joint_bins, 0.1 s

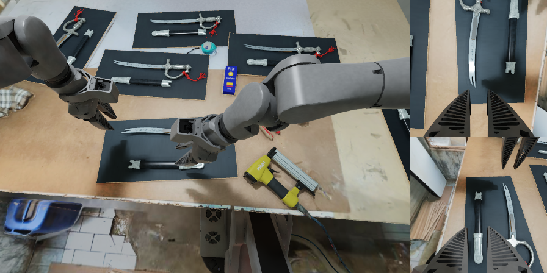R joints 21 -1 -98 -91 88 -49 3, 358 309 149, -1 54 -84, 100 3 1, 41. L joints -62 68 158 -73 -21 -5 -68, 471 552 141, 0 0 -100, -100 -4 0, 37. Camera 190 215 719, 38 3 -93, 3 -100 -2

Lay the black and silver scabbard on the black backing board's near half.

done
